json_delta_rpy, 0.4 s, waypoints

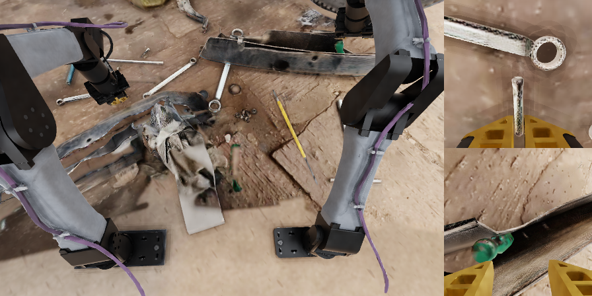R 555 -407 144, 31 -52 -80, -41 -83 38, 38. L 427 306 27, 11 7 -99, 50 -87 0, 4. Camera 59 4 584, 33 -3 -94, -3 -100 2

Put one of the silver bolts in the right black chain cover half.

{"right": {"position": {"x": 0.1, "y": 2.9, "z": 25.9}, "rotation": {"roll": -2.0, "pitch": -2.9, "yaw": -0.5}, "grip": 0.43}, "left": {"position": {"x": 55.0, "y": -37.1, "z": 8.4}, "rotation": {"roll": -0.8, "pitch": 1.6, "yaw": -24.7}, "grip": 0.00}}
